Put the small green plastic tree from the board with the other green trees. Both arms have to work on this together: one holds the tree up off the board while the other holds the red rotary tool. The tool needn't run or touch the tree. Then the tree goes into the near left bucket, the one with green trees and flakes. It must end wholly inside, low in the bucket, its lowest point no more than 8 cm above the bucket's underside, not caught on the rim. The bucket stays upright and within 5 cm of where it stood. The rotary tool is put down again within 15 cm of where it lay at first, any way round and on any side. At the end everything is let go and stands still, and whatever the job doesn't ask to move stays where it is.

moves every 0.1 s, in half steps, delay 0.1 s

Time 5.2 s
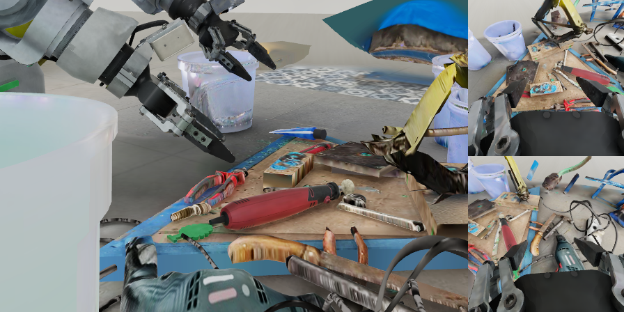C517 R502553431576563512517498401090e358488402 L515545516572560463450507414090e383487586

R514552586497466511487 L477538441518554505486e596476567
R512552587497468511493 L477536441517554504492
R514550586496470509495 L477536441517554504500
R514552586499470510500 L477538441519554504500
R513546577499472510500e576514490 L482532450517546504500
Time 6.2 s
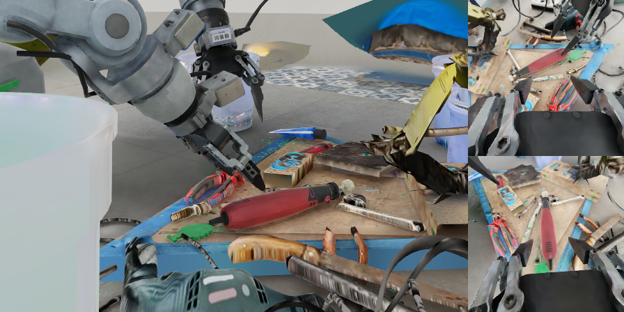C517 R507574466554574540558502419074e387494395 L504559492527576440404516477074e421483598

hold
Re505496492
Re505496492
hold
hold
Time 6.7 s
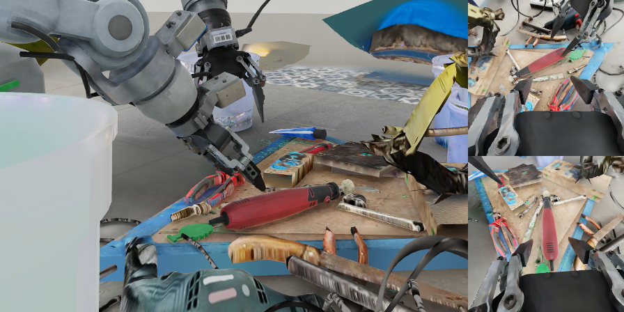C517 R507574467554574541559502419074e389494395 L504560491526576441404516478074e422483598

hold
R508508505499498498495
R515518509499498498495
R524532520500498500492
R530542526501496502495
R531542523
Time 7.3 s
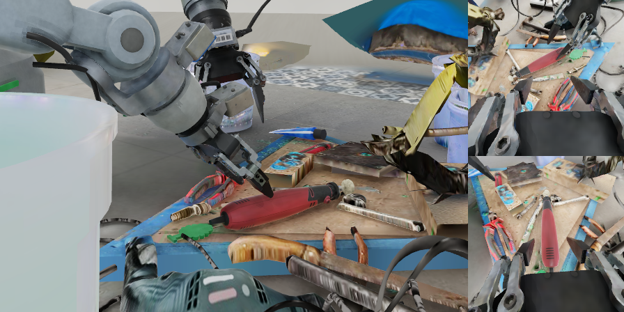C517 R510578469554573542560501420067e393496397 L504560491526576441404516478074e422483597

R530540517
R521534518
R516528514
R510518508e521500503
R507510507e517498497
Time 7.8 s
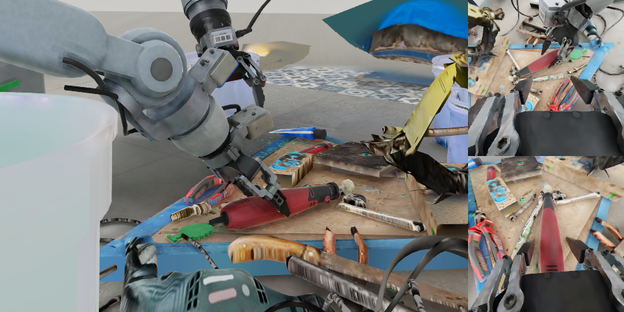C517 R516587473553574542561502420065e400498403 L504560491526576441404516478074e422483597

R502506503499500498460
R500502500500500500460
R498502501500500500460
R498502501500500500460
R498502501500500500460
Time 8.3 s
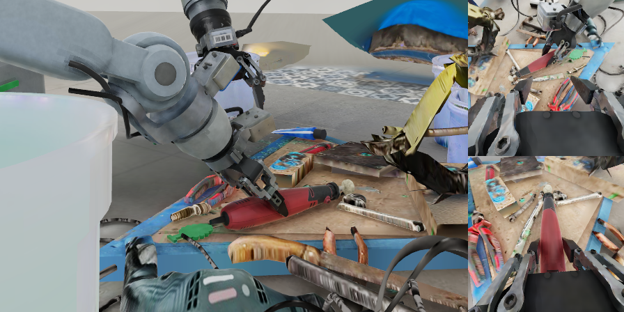C517 R517587474553573542561501421043e402498403 L504560491526576441404516478074e422483597

R497502499500500500460
R497492499
R498482501
R500456500 L497504495502506499500
R504432500 L494508487504512500500
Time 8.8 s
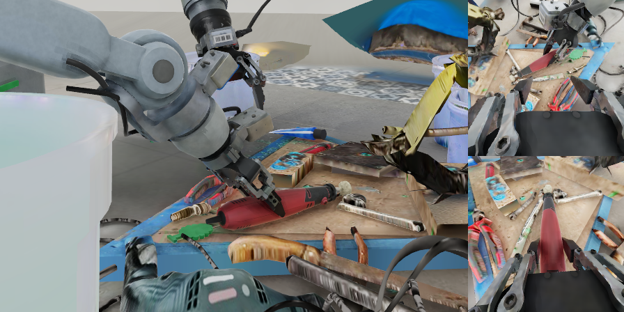C517 R515587473552575541561501421043e401498402 L504560491526576441404516479074e423483597

R506416487502502496490 L490512473507522503500
R500418474502504496490 L489516464508528502500
R498442478 L496512474506522501500
R492452469502504496490e483478458 L493512478506520501500
R484456456503506498490e475470449 L492516476508524502500
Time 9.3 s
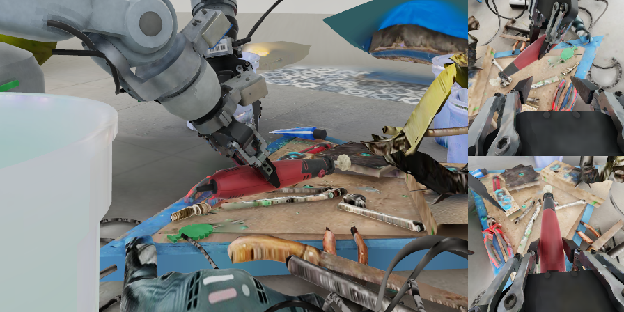C517 R513573468553575540559502419043e396494395 L501563485513580442401515498074e432484593

R481460448 L491514470508524502500
R481466451502504496490 L495514473508524502500
R480470446502506496490 L492516472508526502500
R480476446501506497490 L493516474506524501500
R480480446501506497490e475462457 L492516472507524503500
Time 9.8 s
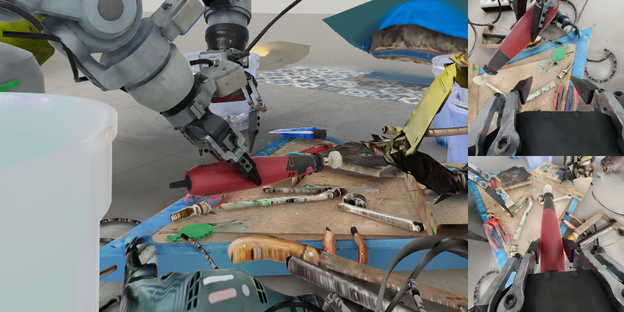C517 R506568453554575538555502417043e388487384 L498567478499584446403512522074e443484586

R481482443502506496490e476458454 L490518473509526504500
R480488446501504497490 L495514473507522500500
R480488453501506497490 L493518474508524502500
R485484457502506496490 L488520474509528504500
R489486464 L496514474507522500500
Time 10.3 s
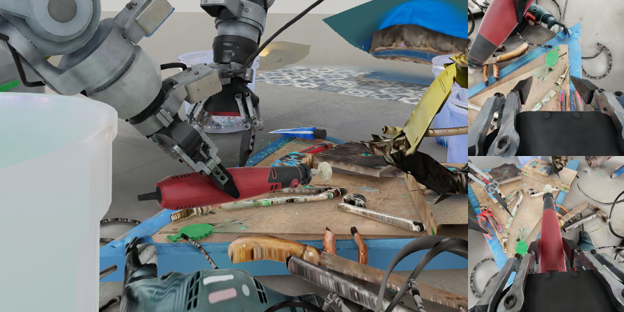C517 R499568439557575535550502414043e381479375 L494572471485588454410507544074e453485575

R497488476e498474478 L495514482507520500500
R501486487e503480482 L491516482508520502500
R504488491501502497490 L493512478506518501500
R506486494 L496510486504514502500
R507486500 L497510492504512502500
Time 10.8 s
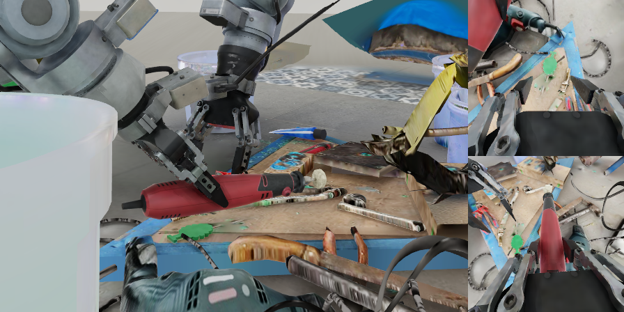C517 R496568433557575534549502413043e379474371 L492575466477590463420504560074e461484564

R510484501 L499508491504510500500
R509486504e508490490 L497508488504510500500
R509486504e510490489 L495506489503510501500e524486478
R510486505 L497504492503508501500e522484486
R511486507 L502504499503506501500
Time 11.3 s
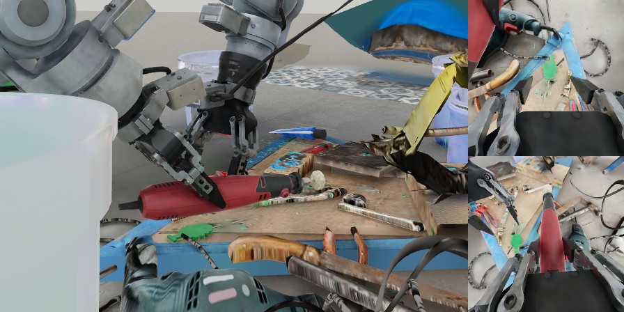C517 R496568432557575533548502413043e379473370 L491577463473591468425501567074e465483558

R509488504
R506494501
R503496501
hold
hold
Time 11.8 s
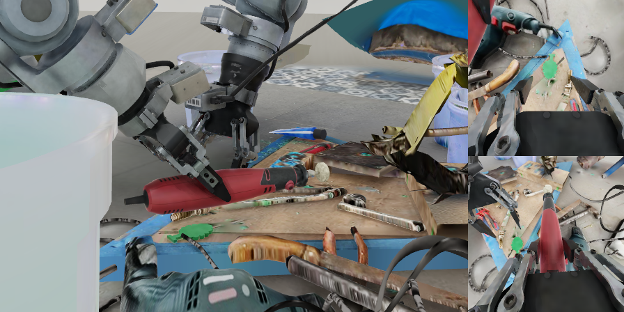C517 R498566433558574534549502413043e379473370 L491577463472591470427500568074e467482557

hold
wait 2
L498508497500500500489
L496516493500500500489
L491530489500500500481
L487540487500500500486
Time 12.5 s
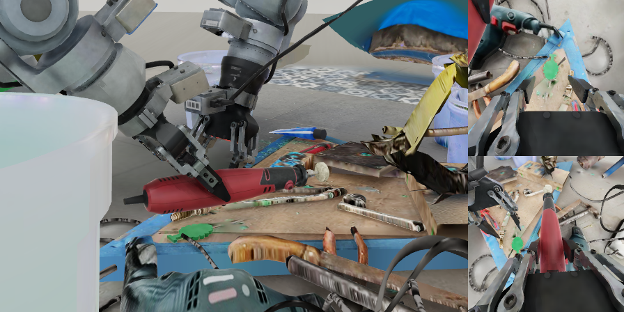C517 R497566433558574534549502413043e379473370 L491579462472591469427501568062e466482556

L485542491500500500492
L486538492
L489532493e502500485
L489526493e505498485
L497516499
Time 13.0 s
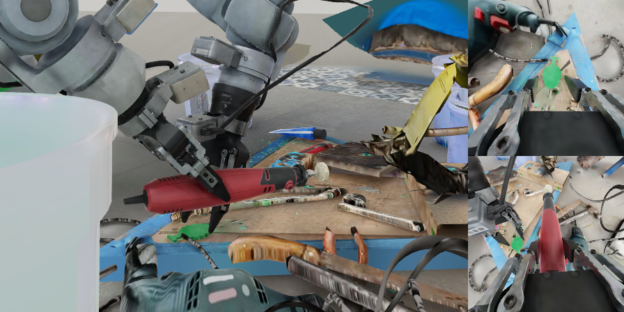C517 R497566433558574534549502413043e379473370 L488587459472591469427501568052e465484551

L499510498
L501504497500500500460
L499504498500500500460
L499502503500500500460
L499502503502500499462
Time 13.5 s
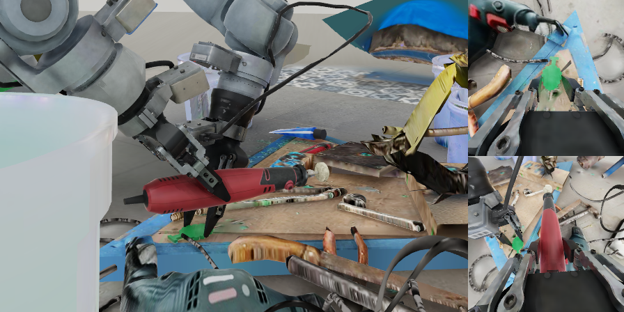C517 R497566433558574534549502413043e379473370 L488589458472591469427501568039e466484550

L499502503502500499462
L499502503500500500462
L499490503
L499478503
L502452499
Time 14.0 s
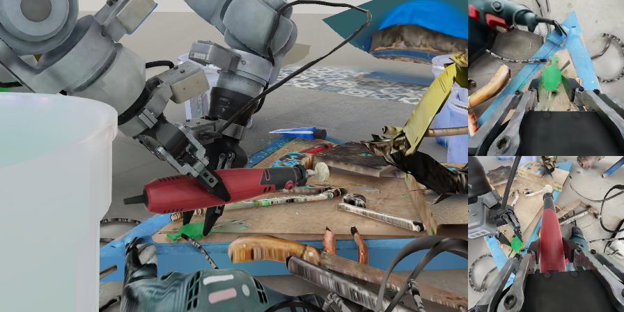C517 R497566433558574534549502413043e379473370 L487588459472591469427500568039e466484552

L502430496
L504418495
L503418493
L503438493
L501460494e520476513
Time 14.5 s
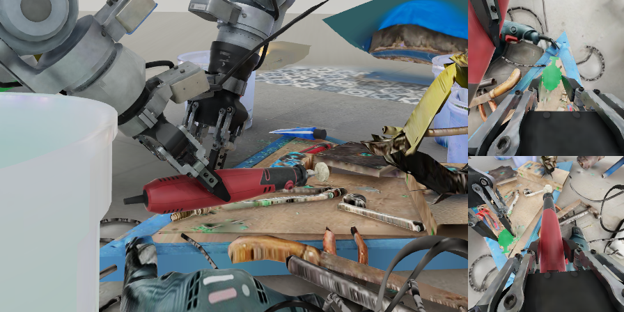C517 R497566433558574534549502413043e379473370 L488571459472591470427500568039e468480558

L499482498e516482507
L504496502
hold
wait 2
L502496515502496499490
L504492528502492499490
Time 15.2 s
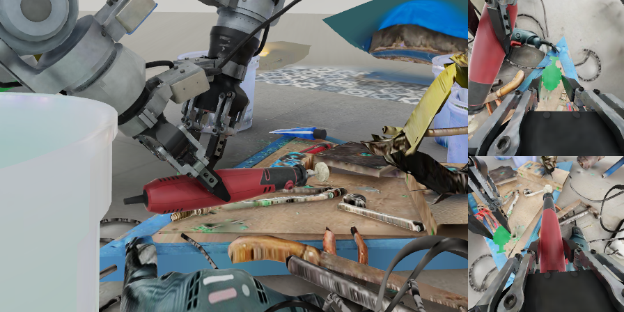C517 R497566433558574534549502413043e380473370 L488567459472591469427501568039e470477561

R506500510 L502484560503482501490
R511500521500498500490 L500476583501474502490
R522500550500494500490 L501472603501470502490
R532504570500492500490 L498470610503470501490
R541500588502492499490 L499468612502470499490
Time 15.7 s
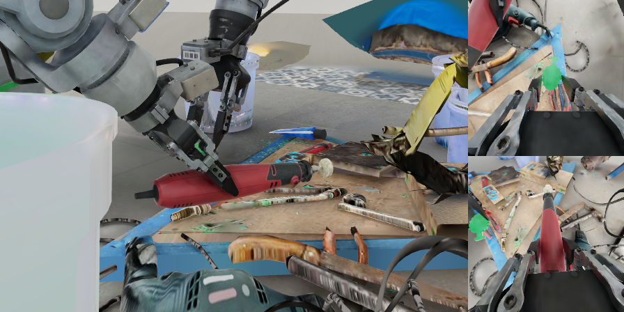C517 R501566440558574535551501414043e383476373 L489563479478592467414498551039e463474580

R543500591500490500490e563540533 L498468610500468500490
R546502592500490500490e571536534 L499470612503468501490
R548504591500490500490 L499470612503468501490
R542516585498492501490 L501468610503468501490
R537528578498492501490 L501472615503468501490
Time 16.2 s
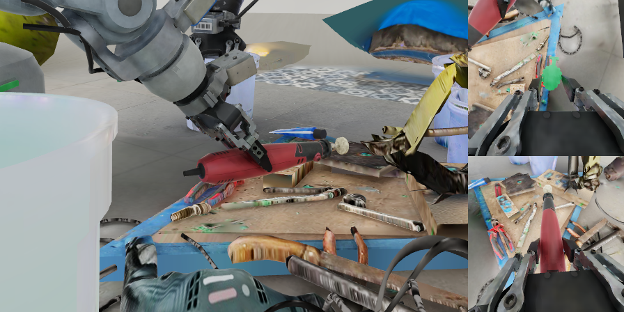C517 R512566463555573540558502418043e397486382 L491555508489593464403497524039e448463604

R526544557 L502472612503468501490
R519554538500496500490e545512526 L502472617504468500490
R508560516e533504515 L502472617504468500490
R502560503 L501472618504468500490
R499554498 L501476618504468500490
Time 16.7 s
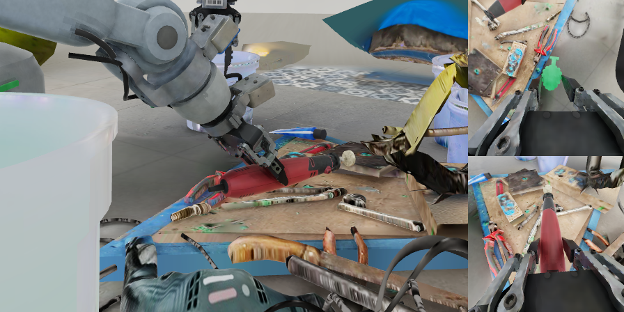C517 R517577474554573542561502420043e408491391 L492548538499593464400497493039e433443620

R498548501 L501478618506468501490
R498536501 L501484618504468502490
R498530501 L505488620504468500490
R499522503 L503496625506468501490
R499516503 L499500623506468501490
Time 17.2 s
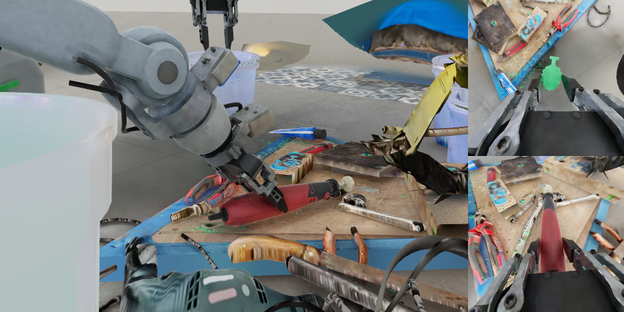C517 R517586474553573542560501420043e409493394 L494543567510594468407497464039e424420627

R499508503 L501504625506468501490
R499504503e511496495 L499504626507468503490
R499504503498500501526e511496495 L502504627507466503490
R498504501498498501526 L502504627506466501490
R497504499498500501523 L502504627506466501490e506470494
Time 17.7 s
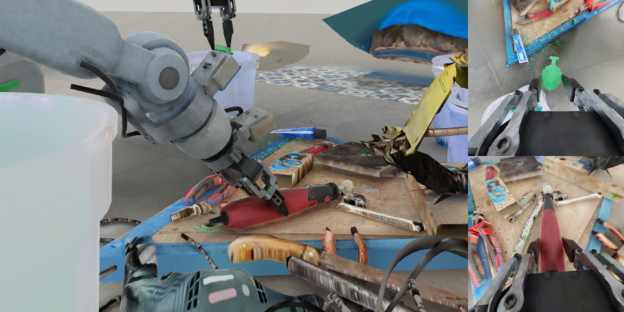C517 R518587474554573542560501420053e411493394 L495543596517595475421498438039e421407627

R490510499499500503507 L503502628506468501490e507476496
R492510498 L503502621506470501490
R496506498 L501502615506470501490
R492494495 L501502592504476500490
R489484493 L501500573504482500490
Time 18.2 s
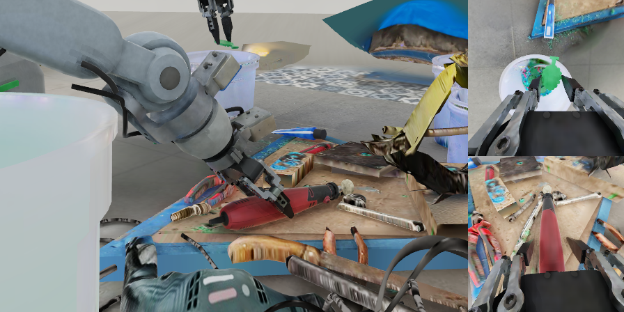C517 R517587474553573542561501420067e410492393 L497543625522596483441500419039e422403626

R480458487 L499500543503490501490
R474438478 L498502523
R472426478 L499504506
R471422480e476464447
R473430484e482464450
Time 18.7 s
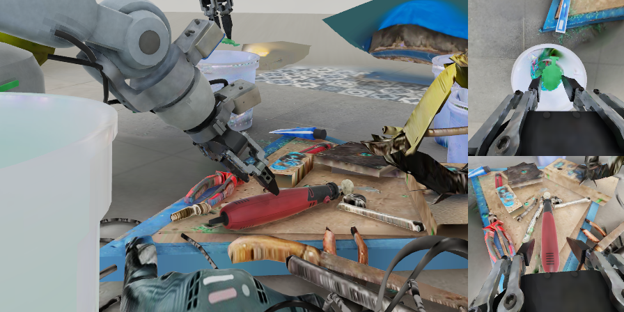C517 R511575469553574541560502420067e405488385 L497543633523596486447501415039e422404626

R475440487
R485462495
R493482497
R498492497
R500498496e508490490
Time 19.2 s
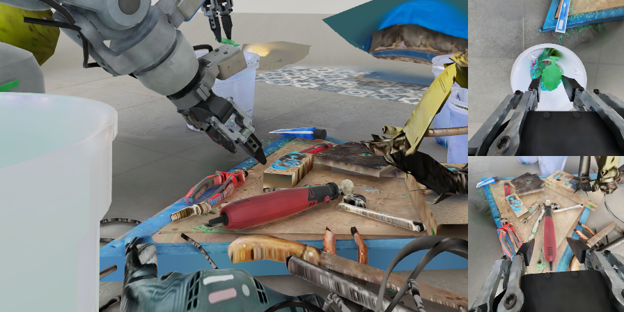C517 R507565467553573542561502421067e402483378 L497543633523596486447501415039e422404626

Re509492492
hold
hold
hold
L498514504
L495528508
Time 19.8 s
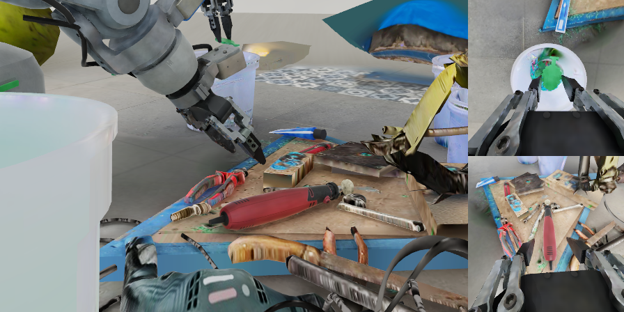C517 R507565467553574542561502421067e402482377 L497543633523596486447501415039e422405626

L494550509
L492564514
L493562511
L496560512
L499566510
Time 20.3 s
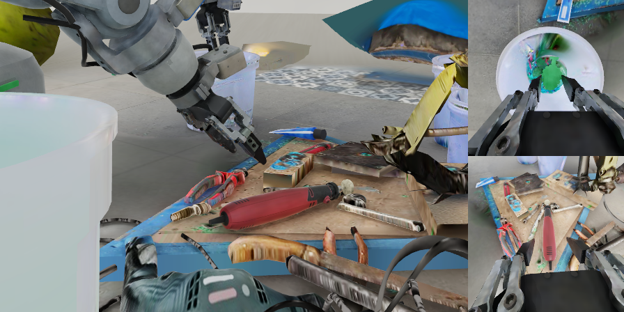C517 R507565467553574542561502420067e403482377 L495557635523596486446500416039e423416627

L502566506
L503564505
L508564505
L507556503
L507550503
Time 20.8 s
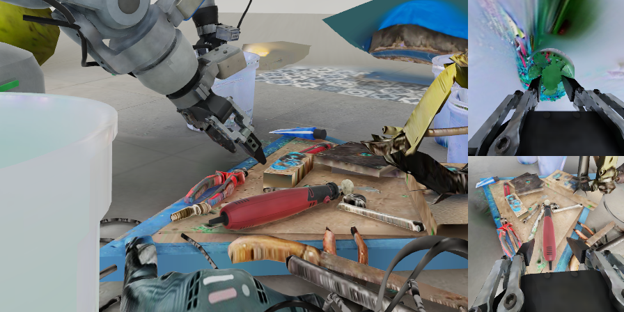C517 R507565467553574542561502420067e403481377 L494574635522596486446500416039e424433625

L507550507
L504542502
L502528503
L504512507499498498517
L504504502499498498517
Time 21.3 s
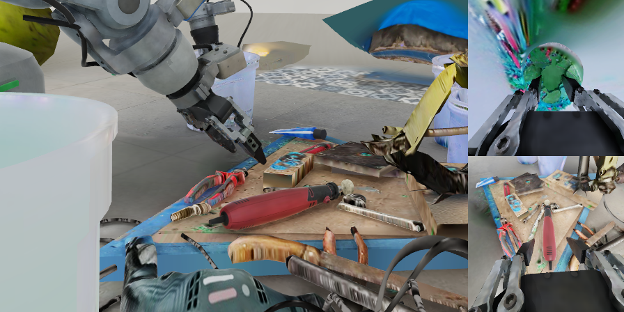C517 R507565467553574542561502420067e403481377 L495585636523596486447500415039e425442623

L506482501500500500515
L504466500500500500505
L504430502
L501404497
L502386496
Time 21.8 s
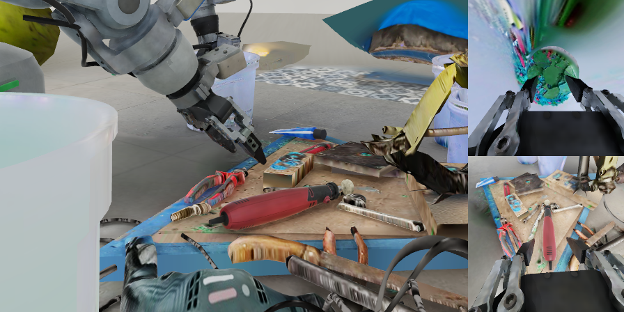C517 R507565467553574542561502420067e403481377 L495575637523596486448500415055e424434625

L499386491
L498388489
L497390492
L495418492
L494444494e507436489
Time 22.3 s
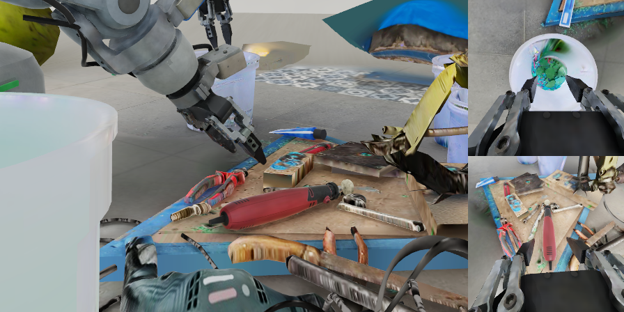C517 R507565467553574542561502420067e403481377 L496547637524596486448501415055e423408626

L495474492e507466493
L498492497
L500502496
L499500498
hold
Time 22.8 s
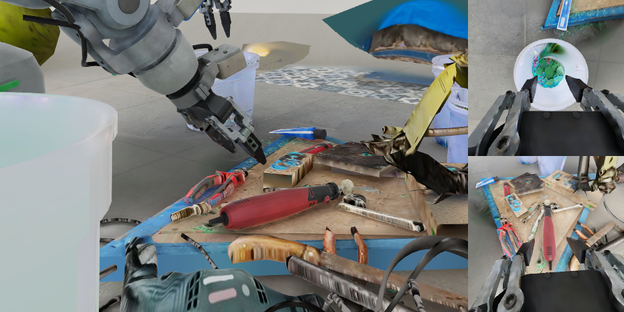C517 R507565467553574542561502420067e403481377 L495542636523596486447500415055e424401625

hold
hold
hold
hold
hold
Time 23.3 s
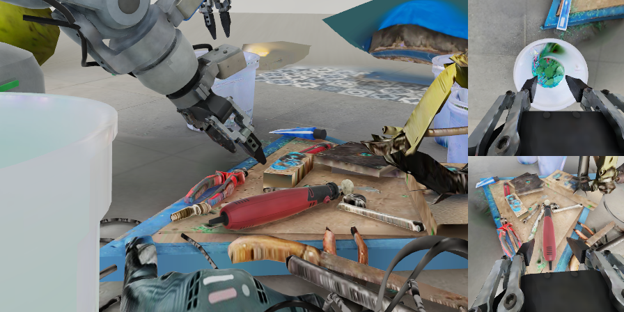C517 R507565467553574542561502420067e403481377 L495542636523596486447500415055e424401625

hold
hold
hold
hold
hold
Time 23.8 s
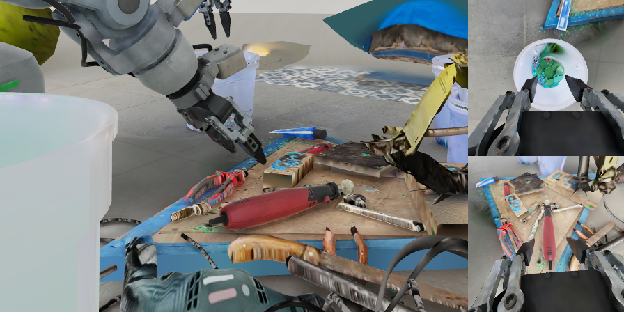C517 R507565467553574542561502420067e403481377 L495542636523596486447500415055e424401625

hold
hold
hold
hold
hold
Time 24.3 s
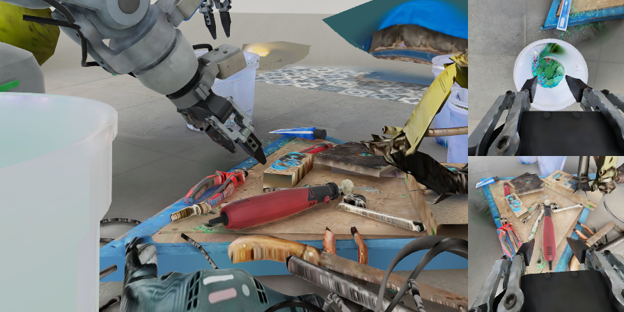C517 R507565467553574542561502420067e403481377 L495541636523596486447500415055e424401625

done
